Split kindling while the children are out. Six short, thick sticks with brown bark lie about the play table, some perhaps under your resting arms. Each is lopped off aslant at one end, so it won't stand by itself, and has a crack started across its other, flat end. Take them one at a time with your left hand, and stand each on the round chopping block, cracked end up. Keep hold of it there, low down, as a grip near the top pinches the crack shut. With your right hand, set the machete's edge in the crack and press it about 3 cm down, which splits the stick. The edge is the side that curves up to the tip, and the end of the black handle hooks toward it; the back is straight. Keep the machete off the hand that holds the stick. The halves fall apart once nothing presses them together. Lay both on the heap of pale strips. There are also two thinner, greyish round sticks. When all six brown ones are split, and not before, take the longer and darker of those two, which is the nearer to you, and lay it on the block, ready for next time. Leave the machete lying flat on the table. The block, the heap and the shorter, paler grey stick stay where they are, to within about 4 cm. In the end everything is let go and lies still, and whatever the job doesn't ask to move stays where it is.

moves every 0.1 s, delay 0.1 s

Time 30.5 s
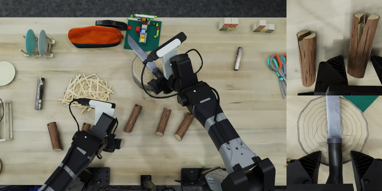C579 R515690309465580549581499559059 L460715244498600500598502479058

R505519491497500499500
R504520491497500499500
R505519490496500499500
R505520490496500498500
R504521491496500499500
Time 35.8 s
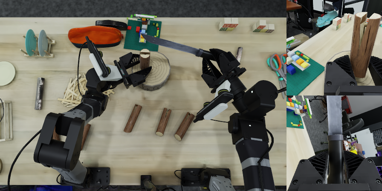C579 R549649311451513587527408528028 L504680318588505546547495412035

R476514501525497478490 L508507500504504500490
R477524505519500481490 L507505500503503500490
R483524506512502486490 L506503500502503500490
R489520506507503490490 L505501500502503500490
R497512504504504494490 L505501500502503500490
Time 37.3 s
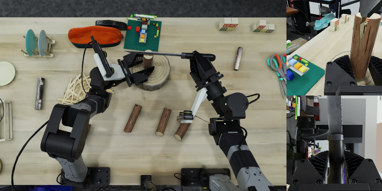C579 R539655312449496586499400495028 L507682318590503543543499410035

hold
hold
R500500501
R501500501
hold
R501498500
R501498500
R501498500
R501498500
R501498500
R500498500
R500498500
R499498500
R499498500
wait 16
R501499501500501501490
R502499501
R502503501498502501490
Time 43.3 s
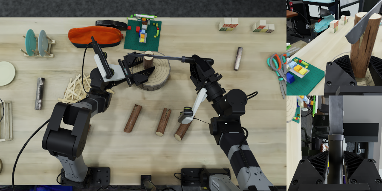C579 R540664312450509586497400509028 L507682318591501542542502409035

R555418499515498503490 L490499499496495502490
R557437503512497503490 L478490495495489507490
R550458506508495503490 L466482491495483511490
R529477507504491503490 L453479490497477516490
R515482506504491503490 L445477493501473520490
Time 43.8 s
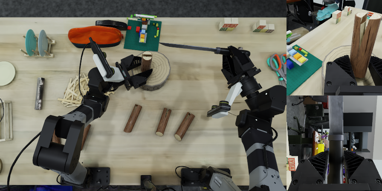C579 R568655316456505590499400505028 L504682315586515548549494413036

R502469502507491501490 L436476497503471524490
R497459500510493500490 L431476500505471527490
R496455499511494500490 L427477501506474530490
R497457500510495500490 L424477500505477532490
R498459500509496500490 L423475501504480534490
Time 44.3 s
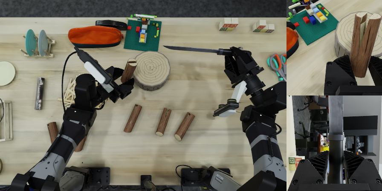C579 R571659317452507587501400508028 L483686305558553562572501431036

R499460500508497500490 L422467505505483536490
R500466500507498501490 L423468505504487537490
R499476498505498501490 L423473504501490538490
R499484497503499501490 L425481502498493538490
R499490498 L428487502495496538490
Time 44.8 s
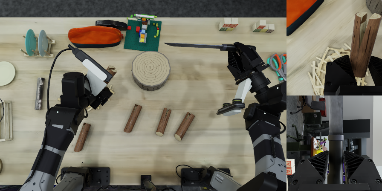C579 R571651318449501586502400502028 L458688299518582555574525438036

R500492498 L430500501491498536490
R500494499 L431509498488499535490
R500497500 L437514498490500530490
L443515499493500525490
L456510501497500517490
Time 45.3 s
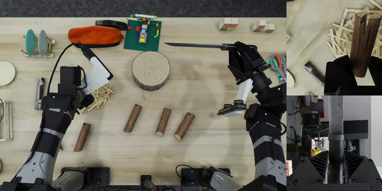C579 R570649317448500586502400501028 L437698295483592534560537429036

L467508501500500512490
L478502499501499507490
L484497499502499505490
L487492501503498503490
L488492501504497503490
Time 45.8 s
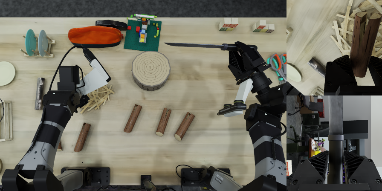C579 R570649317449500586502400501028 L430703295474592530553540426036

L489492501504497502490
L489492501504497502490
L491492501503497502490
L495491501503499501490
L497491502503499500490
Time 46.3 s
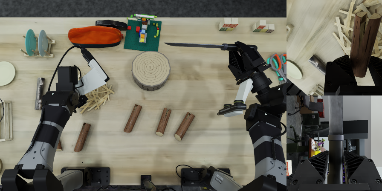C579 R570649317449500586502400501028 L428703295472591530554541427036

L499492502503500500490
L500494501
L501497501
hold
hold
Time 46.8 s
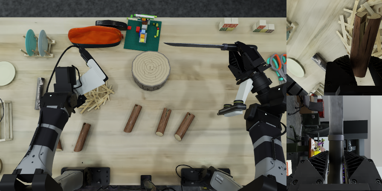C579 R570649317448500586502400501028 L427701296471590533554543428036

hold
L501505499
L501508499
L501515498
L501519499
L501519498
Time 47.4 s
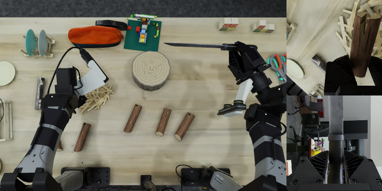C579 R570649317448500586502400501028 L427703296471589534554545429036

L501519497497500500490
L501516497496500500490
L501514497496500500490
L501513497496500500531
L501512498496500500531
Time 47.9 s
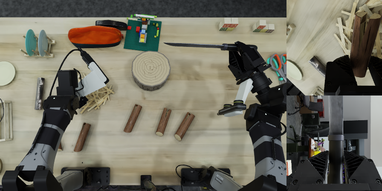C579 R570649317449500586502400501028 L427705296471589535554545429038

L501512498496500500525
L501512498496500500500
L500509498
L500504499
L501499499
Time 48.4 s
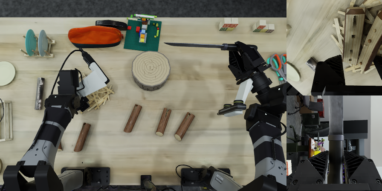C579 R570649317449500586502400501028 L427708295471590532554543428065

L501495499
L502487498
L502478497
L504464495502497498500
L507451495504494496500
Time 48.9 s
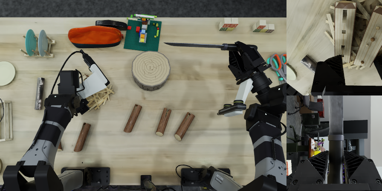C579 R570649317449500586502400501028 L427708291471592526554538425065

L510447482504487491500
L513451471503482487500
L517466455501475483500
L519479447499471480500
L521495441497468480495
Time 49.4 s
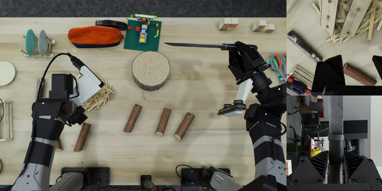C579 R570649317449500586502400501028 L429694275476596513570526434065

L520510435494467480495
L519521439494471483495
L518524447495475485500
L515520463497483489500
L512515475499488492500
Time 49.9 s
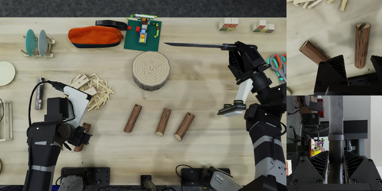C579 R570649317449500586502400501028 L433701251492600498592507461059

L509507487500493494500
L507501495502495496500
L505498500502497497500
L504498500502497497500
L504499500502498498500
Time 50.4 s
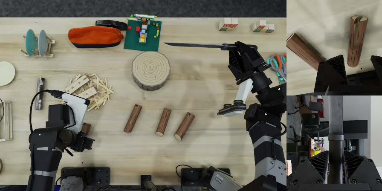C579 R570649317449500586502400501028 L435704246495600496594503467059

L504499500502498498500
L503499500
L503499500
hold
hold
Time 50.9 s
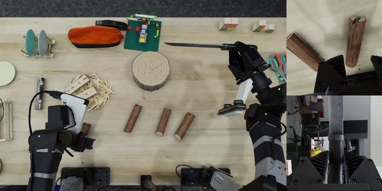C579 R570649317449500586502400500028 L436703246497600497595502469059

hold
hold
L498503497
L497506495
L495514493500502500500
L494520492
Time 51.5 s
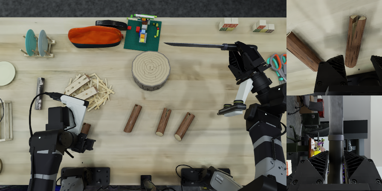C579 R570649317449500586502400500028 L435705245497600497595502470059

L496523493499504500500
L498523495499504500500
L499516498499503500500
L499511497
L499506498
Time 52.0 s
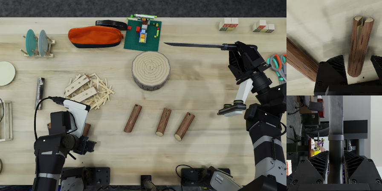C579 R570649317449500586502400500028 L434713243497600499595502469059

L499504498
L499503499
L499503499
L499502499
L499502499
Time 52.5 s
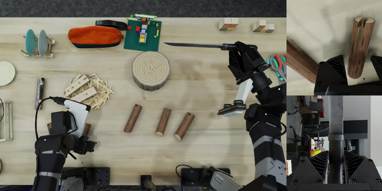C579 R570649317449500586502400500028 L434714243497600498595502468059

hold
hold
hold
hold
L499500500500500500460
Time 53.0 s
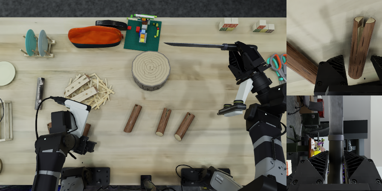C579 R570649317449500586502400500028 L434715243498600497594501467059

L499500500500500500460
L500500500500500500464
L500500500500500500471
L500500500500500500471
L500500500500500500471
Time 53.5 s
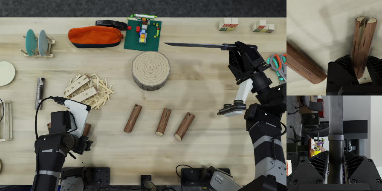C579 R570649317449500586502400500028 L434715243498600497594501467030

L501492501501500500490
L502484502502500499490
L508465510507500497490
L513448521514500495490
L522437539526500491490
L532435544532501487490
L544441546533503482490
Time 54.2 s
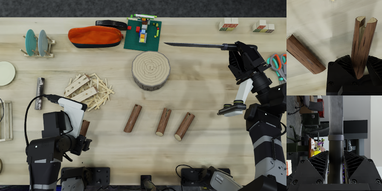C579 R570649317449500586502400500028 L437701247502599510594501467030

L551445548534504478490
L557452552532507476490
L561455550530509475490
L563464545525511474490
L562475539521513475490
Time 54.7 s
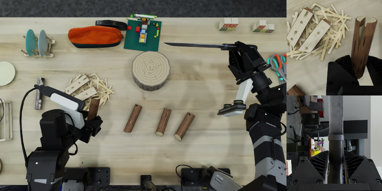C579 R570649317449500586502400500028 L455681271528579555591498458030

L560484535517514476490
L558490532514516478490
L554495528511517480490
L552497526510518482490
L550499524510520484490
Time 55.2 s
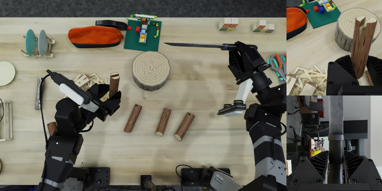C579 R570649317449500586502400500028 L474674290554548569581493442030

L550501523510521485490
L549504522510523486490
L550505522509524486490
R495500499 L551504526510524487490
R489499497 L553499530512524488490
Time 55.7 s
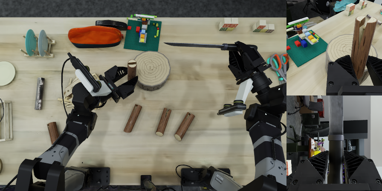C579 R570649317449500586502400500028 L490677306576521561564494423030

R476501493500502500490 L546502525509519491490
R461503489 L539507518506515493490
R447507486500502499490 L526505508503510496490
R444512487500504499490 L518504503501507497490
R451518491500506499490 L512500500501504498490
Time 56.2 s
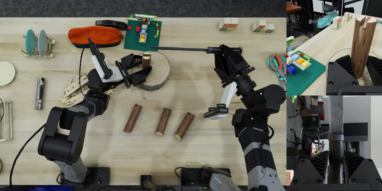C579 R555650314447500585501400501028 L505683318589504546546499411030

R461521495500508499490 L510501500500503499490
R478518499499508500490 L510501500499503499490
R488514501499508500490 L510501500499503499490
R498507501500506500490 L510501500499503499490
R501507500499504500490 L509501500
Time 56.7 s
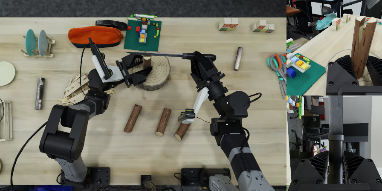C579 R539656312450500587501400500028 L505683318589503545545500411030

R502508499 L509501500
R500508499 L508501499
R499508498 L506501499
R499508498 L503501499
R498506498
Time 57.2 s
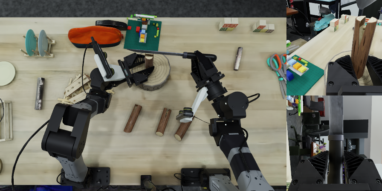C579 R540656313453500588501400500028 L507683318590502543543500410030

R498503499
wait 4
R501500500
R502501500500501500490
R502506500498501500490
R502511500495501499490
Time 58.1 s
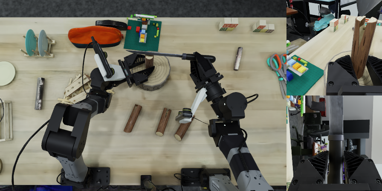C579 R540658312453501588501400501028 L507683318590502543543499410030

R501516500493501499490 L500502499
R501518500493501499490 L500504499
R501522500494500499490 L500506499
R501533500492500499490 L500508499
R500541500492500499490 L500507500
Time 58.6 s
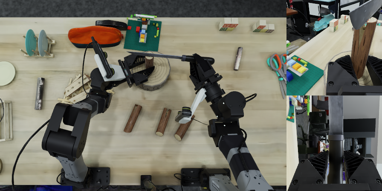C579 R540662312454506588500400508028 L507683318590502543543500410030

R499541499495500499490 L500507500
R499535498494499499490 L500507500
R499533498492499498490 L500507500
R499528498493499497490 L500507500
R499525498494499497490 L500507500
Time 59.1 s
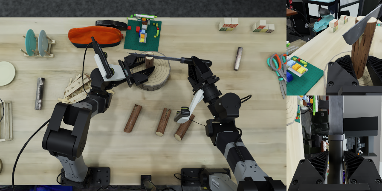C579 R540667313454506589503400508028 L507683318591501542542500409030

R499525497494499497490 L499507500
R499525497493499497490 L500507500
R499521498494499497490 L500507500
R499520498495499497490 L499507500
R499518498496499497490 L500507500
R500519498496499497490 L500507500
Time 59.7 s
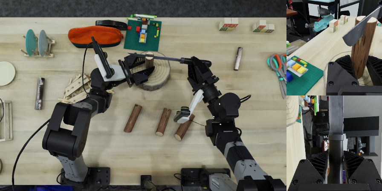C579 R540668313454506589504400509028 L507683318591501542542500409030

R500519498495499496490 L500507500
R500519497496499496490 L499507500
R500511498497499496490 L500507500
R500505498498499496490 L500507500
R500487498501499496490 L500507500
R500471499504499496490 L499507500
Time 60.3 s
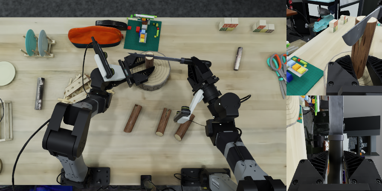C579 R540669313454507589504401510028 L507683318591501542542500409030

R502454500508499496490 L499507500
R505440501511499497490 L499507500
R518431500513499498490 L499507500
R529423498515499500490 L499507501497499500490
R545420498516498501490 L496502499496497501490
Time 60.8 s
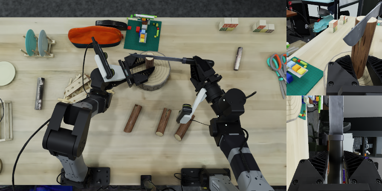C579 R543666312455515588499401516028 L508683318591501542542501409030

R553421498516497502490 L492497498496495502490
R555436503515495501490 L483489493494490506490
R550453507514492501490 L474482489492485510490
R531470509511489500490 L465478486493481514490
R519479508508489501490 L460475489497478517490
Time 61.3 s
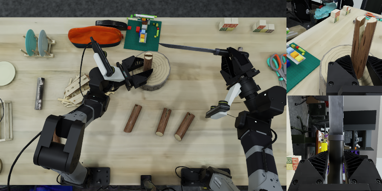C579 R568655315457506590501400507028 L505683314587516547549489413030

R505471503508491500490 L456473492501477521490
R501463500509493499490 L453472496504477523490
R500459499510495499490 L450472496505479527490
R502461499509497499490 L448471496506482529490
R503463500508498499490 L446467499507485532490
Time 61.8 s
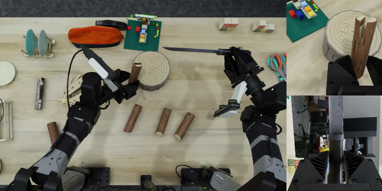C579 R570658317450506587502400508028 L490687303564555554571487430030

R504464500508499499490 L445463502508488534490
R503469500507499499490 L444467501506491537490
R501479498505500500490 L444474500505493539490
R499486498 L445480500503497540490
R499490498 L446486500501499540490
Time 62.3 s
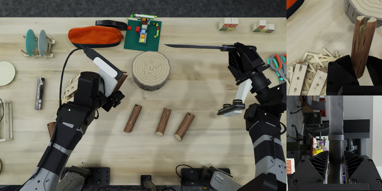C579 R571651317449501586501400502028 L471688294525585546577511437030

R500493498 L447496501498501540490
R500495499 L448507499496503540490
R501498500 L451514499496504535490
L454517500498504530490
L464514501501503521490
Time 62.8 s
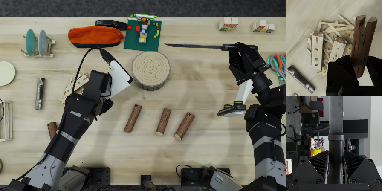C579 R571649317449500586501400500028 L456697289485594530563533430030

L472513499502503515490
L481502502504502509490
L486494504504501506490
L489491506505500504490
L490491506505500503490
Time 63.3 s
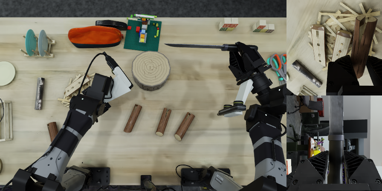C579 R571649317449500586501400500028 L450703287473592528556538426030

L491491506505500503490
L491491506505500503490
L492492504504499502490
L494492503503499501490
L496492502503499500490
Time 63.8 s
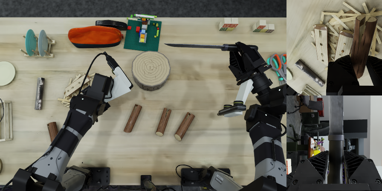C579 R571649317449500586501400500028 L449703288471591529554541426030

L498493502503500500490
L499495501
hold
hold
hold
